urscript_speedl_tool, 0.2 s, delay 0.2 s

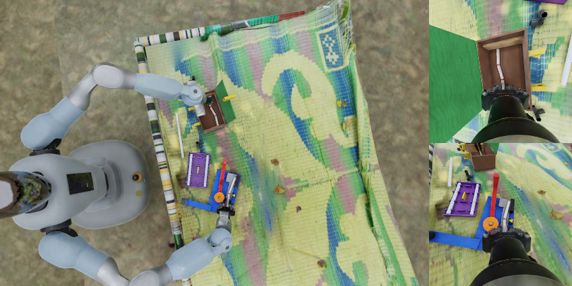R 71 1394 -173, 15 87 48, 99 -11 -10, 18. L -29 1404 348, 24 96 10, -94 26 -20, 10. Camera 1429, 0 100 9, 100 0 0

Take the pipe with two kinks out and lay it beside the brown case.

speedl(in_tool([0.064, -0.029, -0.131, 0.01, -0.02, 0.06]), a=5) # right
rq_move(198) # right
speedl(in_tool([0.000, -0.010, -0.047, 0.00, 0.00, 0.00]), a=5) # left
rq_move(255) # left
